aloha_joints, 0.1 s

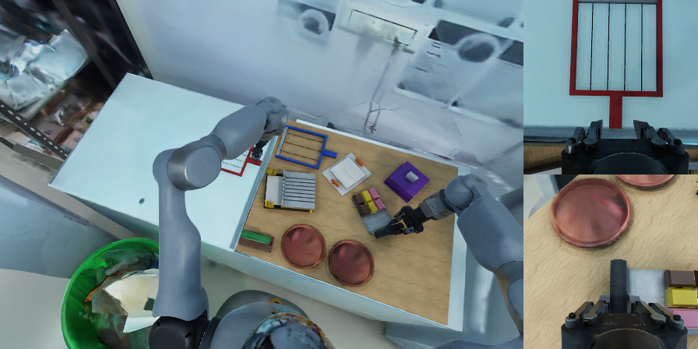R joints -119 -51 59 72 49 36 -71, 479 -289 64, -24 30 -92, 78 63 0, 24. L joints 122 74 -59 -62 126 -21 -65, 609 251 61, 0 14 -99, 100 1 1, 45. Camera 104 57 1068, 39 14 -91, 33 -95 0
[2.129, 1.286, -1.021, -1.082, 2.201, -0.360, -1.130, 0.43, -2.078, -0.887, 1.022, 1.249, 0.858, 0.634, -1.238, 0.23]

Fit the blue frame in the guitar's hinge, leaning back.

[2.160, 1.319, -1.048, -0.996, 2.176, -0.343, -1.180, 0.44, -2.078, -0.887, 1.022, 1.249, 0.858, 0.634, -1.238, 0.00]
